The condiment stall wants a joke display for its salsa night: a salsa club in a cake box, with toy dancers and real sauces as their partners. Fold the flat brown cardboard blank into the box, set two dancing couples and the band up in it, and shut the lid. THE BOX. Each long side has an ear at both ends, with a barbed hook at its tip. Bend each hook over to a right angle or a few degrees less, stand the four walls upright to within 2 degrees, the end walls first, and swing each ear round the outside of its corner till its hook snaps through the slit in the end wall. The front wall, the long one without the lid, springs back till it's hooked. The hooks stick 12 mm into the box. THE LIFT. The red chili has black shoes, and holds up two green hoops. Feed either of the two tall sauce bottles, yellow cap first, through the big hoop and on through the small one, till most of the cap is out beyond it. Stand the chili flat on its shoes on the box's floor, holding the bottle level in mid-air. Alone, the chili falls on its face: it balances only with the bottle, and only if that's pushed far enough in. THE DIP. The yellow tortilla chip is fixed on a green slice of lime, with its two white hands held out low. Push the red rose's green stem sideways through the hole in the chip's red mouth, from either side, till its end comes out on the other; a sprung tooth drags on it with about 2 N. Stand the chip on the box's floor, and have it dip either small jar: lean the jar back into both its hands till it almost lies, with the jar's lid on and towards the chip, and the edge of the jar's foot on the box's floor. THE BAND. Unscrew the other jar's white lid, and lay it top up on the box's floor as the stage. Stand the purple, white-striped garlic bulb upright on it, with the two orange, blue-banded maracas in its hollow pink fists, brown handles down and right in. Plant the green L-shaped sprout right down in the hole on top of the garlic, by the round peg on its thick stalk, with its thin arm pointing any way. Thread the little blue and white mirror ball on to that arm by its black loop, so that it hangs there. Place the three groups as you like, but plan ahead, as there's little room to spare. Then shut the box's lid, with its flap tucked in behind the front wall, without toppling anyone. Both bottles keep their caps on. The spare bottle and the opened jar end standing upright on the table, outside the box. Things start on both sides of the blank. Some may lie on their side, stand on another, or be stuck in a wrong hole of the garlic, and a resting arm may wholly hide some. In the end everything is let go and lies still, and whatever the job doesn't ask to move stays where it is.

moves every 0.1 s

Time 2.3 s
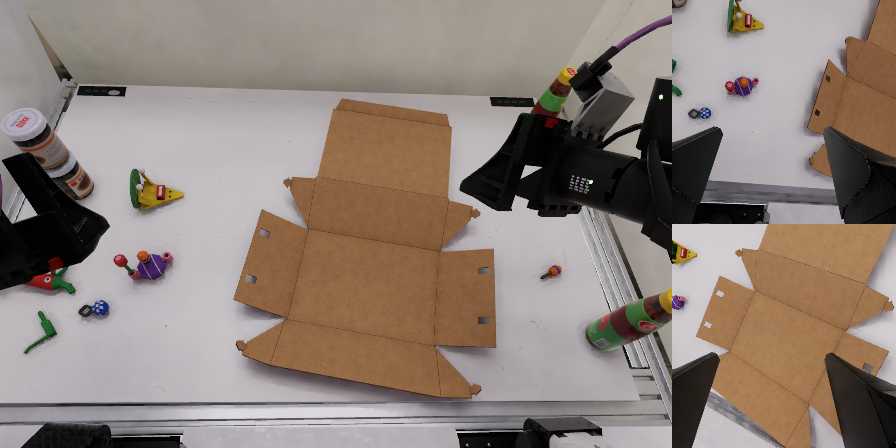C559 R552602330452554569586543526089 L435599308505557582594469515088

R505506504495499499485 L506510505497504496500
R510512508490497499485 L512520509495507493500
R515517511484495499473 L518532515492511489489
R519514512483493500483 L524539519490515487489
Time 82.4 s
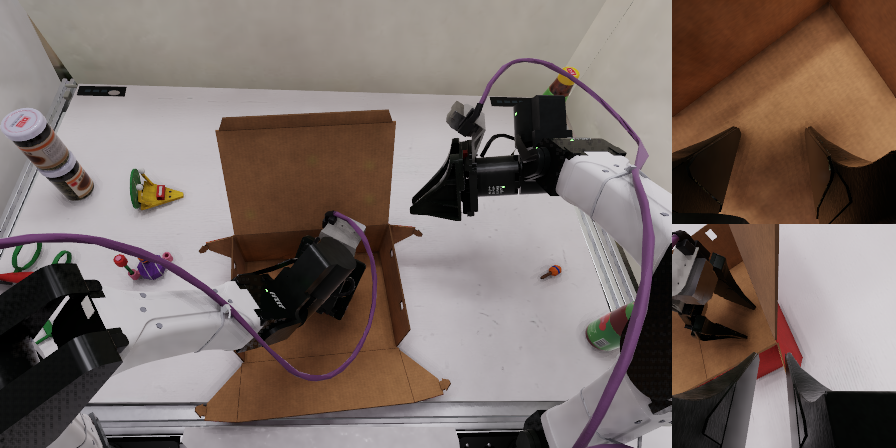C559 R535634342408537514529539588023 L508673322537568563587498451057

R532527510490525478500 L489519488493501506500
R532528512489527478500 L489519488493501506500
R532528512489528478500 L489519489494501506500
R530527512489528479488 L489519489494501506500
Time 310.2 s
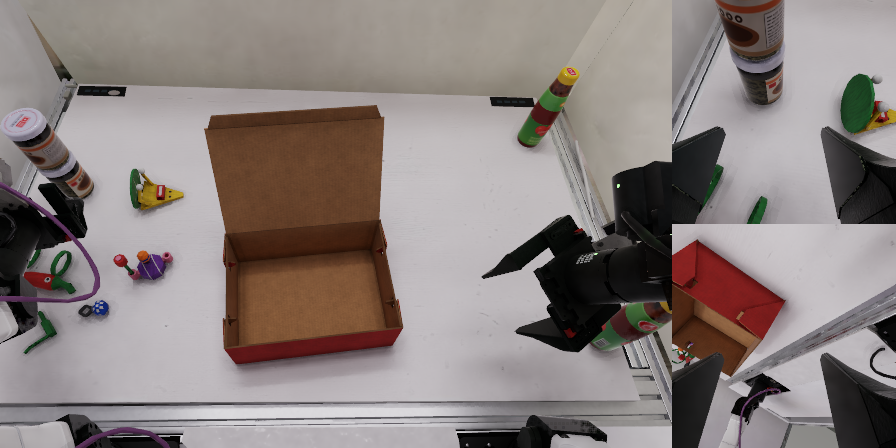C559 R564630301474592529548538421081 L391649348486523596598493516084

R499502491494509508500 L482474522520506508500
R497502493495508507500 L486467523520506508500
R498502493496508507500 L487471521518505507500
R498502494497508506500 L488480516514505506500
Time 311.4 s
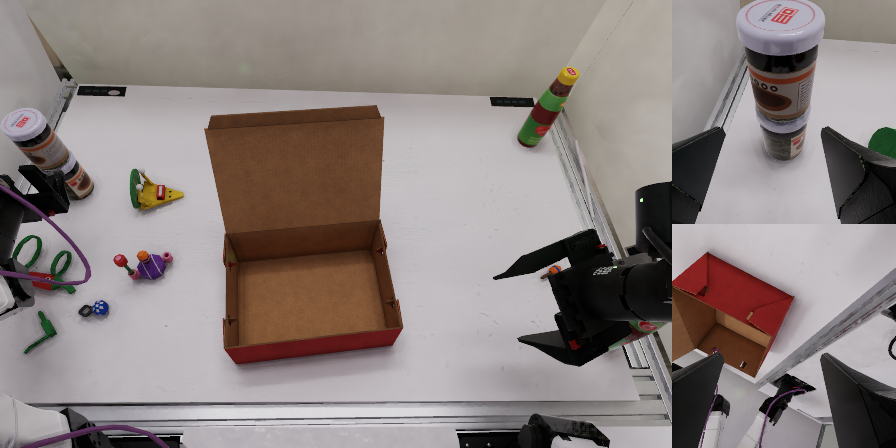C559 R565628298475591532532539414081 L382643360487504599599497513084

R496506498497501503500 L502494503504503502500
R497506499497501503500 L503496502503503502500
R497506499497500502500 L503496502503503502500
R498506499497500502500 L503496502503503502500
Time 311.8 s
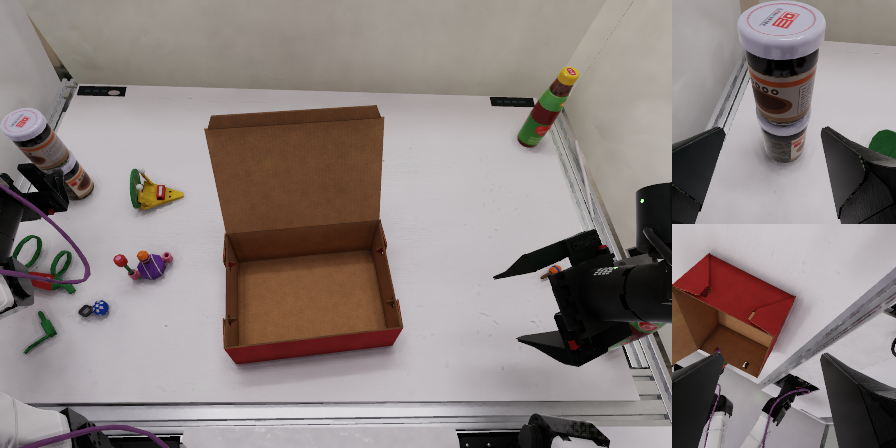C559 R565628298475591533531539413081 L382642360487504599599497513084

R498506498497500502500 L503496502503503502500
R497506498497499502500 L503496502503504502500
R497506498497499503500 L503496502503504502500
R497506498497499503500 L503496502503503502500
R497506498497499502500 L503495501503503502500
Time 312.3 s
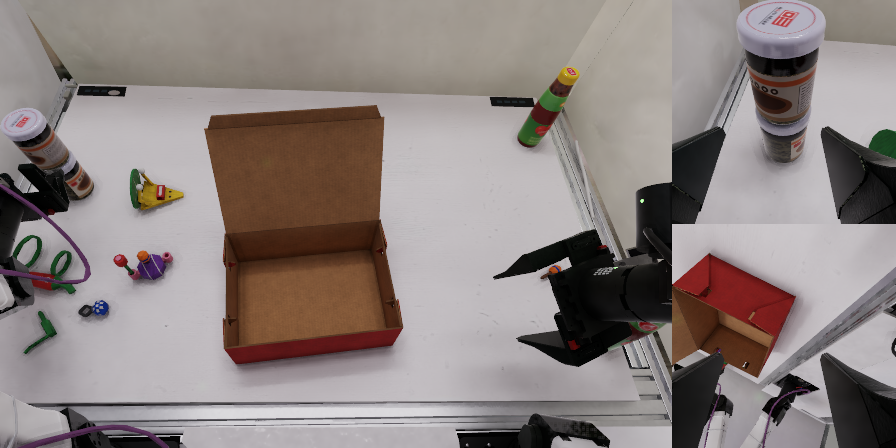C559 R565628298475591532531539413081 L382642360487504599599497513084

R497506498497499502500 L503495501503503502500
R497506498497499502500 L503495501503503502500
R497506498497499502500 L503495501503503502500
R497506498497499502500 L503496501503503502500
R497506498497499502500 L503496501503503502500
R497506498497499503500 L503496501503503502500
R497506498497499503500 L503496501502503502500
R497506499497499502500 L503496501502503502500
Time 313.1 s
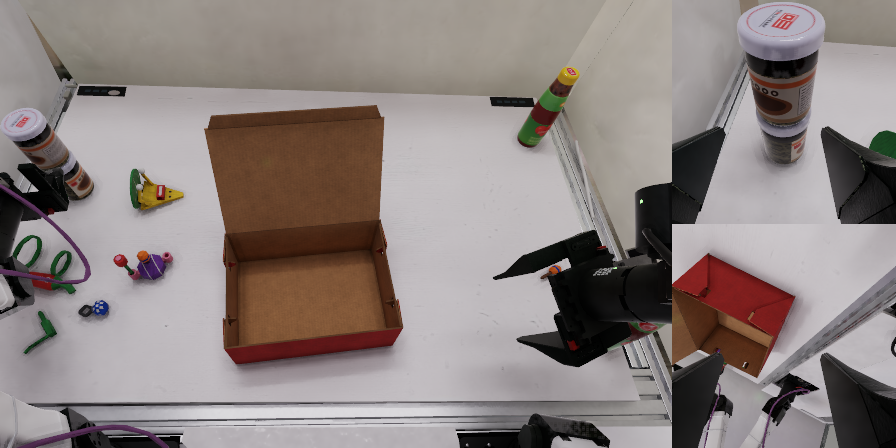C559 R565628298475591532531539413081 L382642360487503599599497513084

R497505499498499502500 L503496501502503502500
R498505499498499502500 L503496501502503502500
R498505499498499502500 L503496501502503502500
R498505499498499502500 L503497501502503502500
R498505499498499502500 L503496501502503502500
R498505499498499502500 L502497501502502502500
R498505499498499502500 L501498500
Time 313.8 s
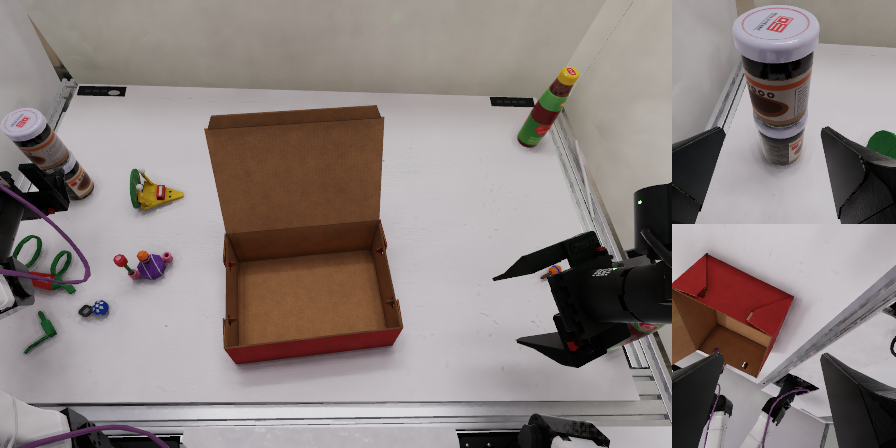C559 R565629298475592531531538413081 L383642360489502599599497511084

R497504499
R497502500
R498500501
R499499501
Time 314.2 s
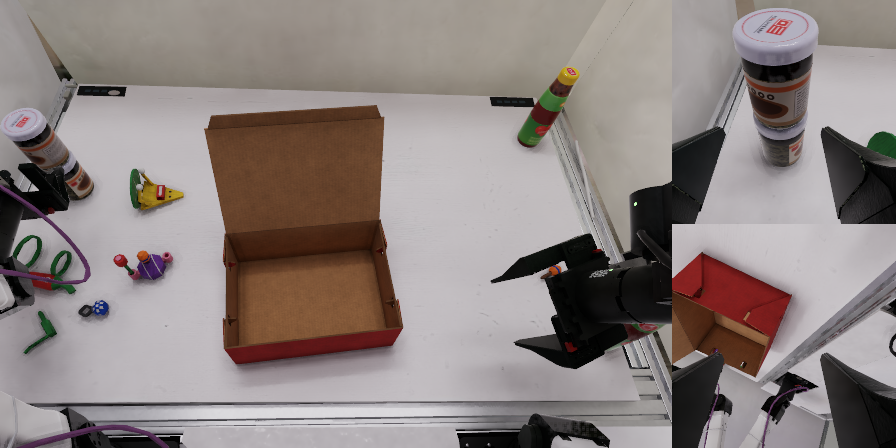C559 R564630297474592530531537412081 L383641361489502599599498511084

hold
R498499501
R498499501
hold
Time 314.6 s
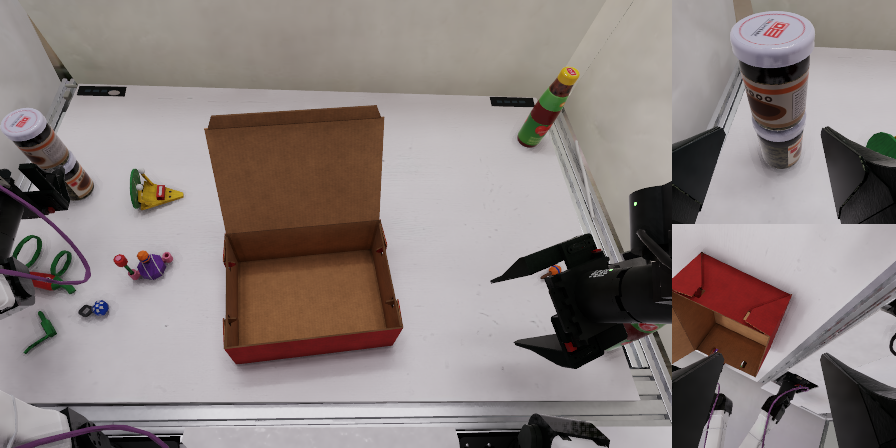C559 R564630297474592530531537412081 L383641361490501599599498510084

hold
hold
hold
L499502508504500500500
L499503516508500500500
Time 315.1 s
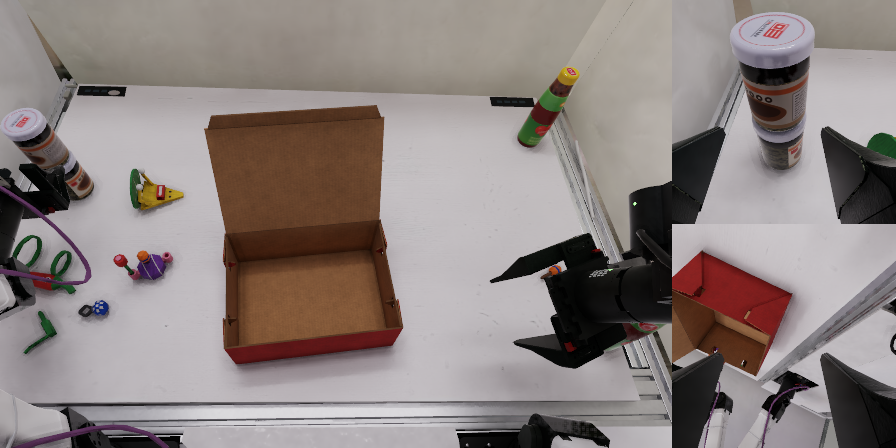C559 R564630297473592530530537412081 L383642361490500599599499510084

L499503522512500500500
L499496524514500501500
L501484518514499501500
L499478516513498501500
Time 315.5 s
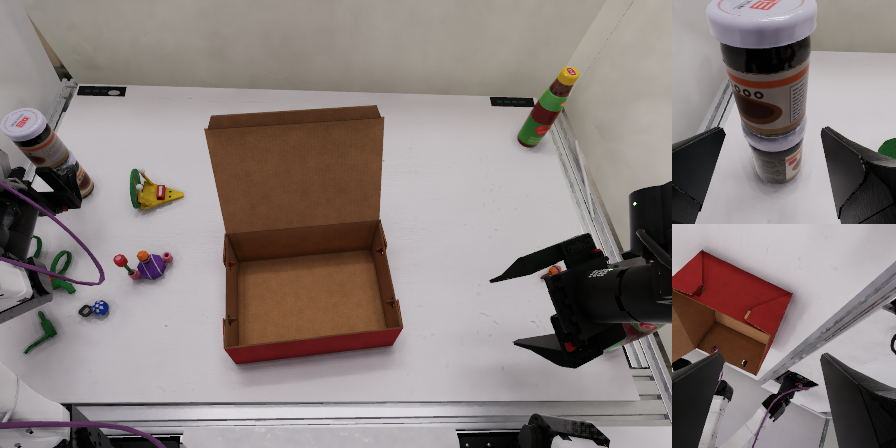C559 R564630297473592530530537412081 L383647367492493599600499508084

L498479514510498500500
L498485513508498500500
L498492511504498498500
L498495510503498498500
